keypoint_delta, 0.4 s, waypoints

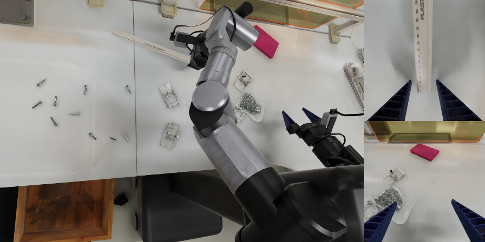R 765 747 130, -15 57 81, 99 3 16, 103. L 381 854 316, -6 100 1, 22 0 98, 47. Camera 866, 38 92 9, 93 -38 0

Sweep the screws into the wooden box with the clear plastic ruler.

L500500500498500495500500505
